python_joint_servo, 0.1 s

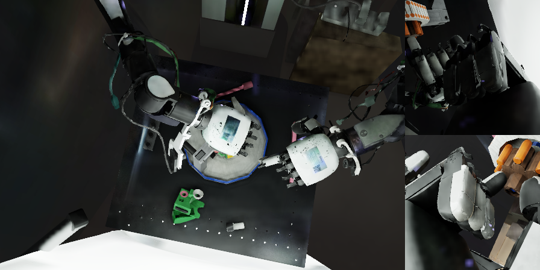R joints 4 -85 93 -123 53 60, 447 20 196, -48 14 -87, -29 -96 0, 17, tips 20 93 71, 20 49 76, 16 74 8, 35 72 0, 52 73 -14. L joints 3 -55 84 -76 41 121, 477 146 214, -41 -73 -54, 85 -53 7, 89, tips 30 -127 71, 26 -12 75, 20 -72 11, 36 -69 -3, 50 -67 -14. Camera 735 22 1182, -25 -5 -97, -22 98 0
right.servo_j([0.061, -1.484, 1.617, -2.146, 0.931, 1.053])
right.gripper.move(0.017)
right.move_thumb(0.020, 0.093, 0.071)
right.move_index(0.020, 0.049, 0.076)
right.move_middle(0.016, 0.074, 0.008)
right.move_ring(0.035, 0.072, 0.000)
right.move_little(0.052, 0.073, -0.014)
left.servo_j([0.045, -0.956, 1.470, -1.325, 0.710, 2.115])
left.gripper.move(0.089)
left.move_thumb(0.030, -0.127, 0.071)
left.move_index(0.026, -0.012, 0.075)
left.move_middle(0.020, -0.072, 0.011)
left.move_ring(0.036, -0.069, -0.003)
left.move_little(0.050, -0.067, -0.014)

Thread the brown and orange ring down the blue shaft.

right.servo_j([0.045, -1.488, 1.624, -2.138, 0.929, 1.042])
right.gripper.move(0.000)
right.move_thumb(0.020, 0.093, 0.072)
left.gripper.move(0.095)
left.move_index(0.026, -0.013, 0.075)
